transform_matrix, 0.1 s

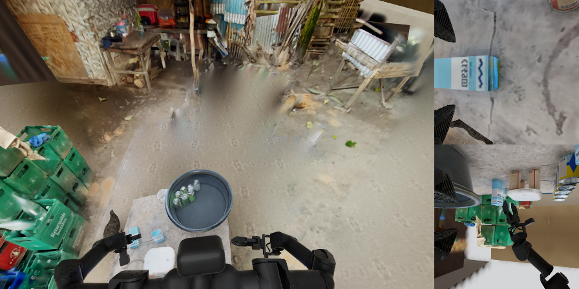R 264 -157 232, 19 98 -8, 1 8 100, 37. L 370 518 72, 33 9 -94, -27 96 0, 85. Camera -64 -55 1442, 68 -4 -73, -8 -100 -1
right matrix: -0.983 0.006 0.186 0.264 0.186 0.079 0.979 -0.157 -0.009 0.997 -0.078 0.232; gripper: 0.037
left matrix: -0.905 -0.269 0.329 0.370 -0.253 0.963 0.089 0.518 -0.341 -0.003 -0.940 0.072; gripper: 0.085

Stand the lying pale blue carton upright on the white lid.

right matrix: -0.982 0.005 0.190 0.266 0.190 0.088 0.978 -0.164 -0.012 0.996 -0.087 0.232; gripper: 0.038
left matrix: -0.905 -0.269 0.329 0.370 -0.253 0.963 0.089 0.518 -0.341 -0.002 -0.940 0.072; gripper: 0.086
